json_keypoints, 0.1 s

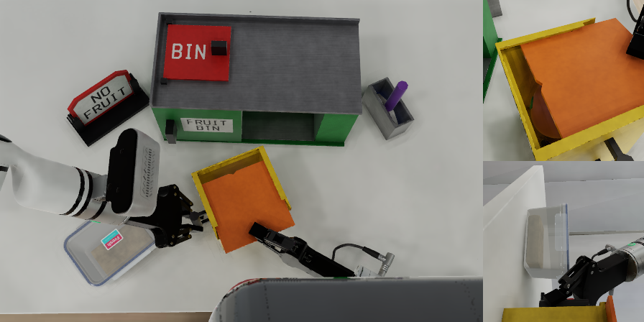R 229 18 107, 51 86 -2, 0 2 100, 12. L 258 113 50, -2 -62 -79, -100 3 1, 14. Camera 101 44 791, 32 -1 -95, -2 -100 0
{"right": {"points": [168.3, -85.4, 109.0, 229.3, 17.6, 90.5, 229.4, 18.2, 122.9]}, "left": {"points": [260.8, 186.7, 144.9, 241.2, 113.3, 50.5, 275.2, 112.4, 50.2]}}

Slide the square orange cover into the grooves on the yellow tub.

{"right": {"points": [146.4, -93.3, 109.1, 207.2, 9.8, 91.0, 207.2, 10.4, 122.9]}, "left": {"points": [260.7, 186.7, 145.0, 247.9, 113.2, 50.5, 267.9, 112.7, 50.3]}}
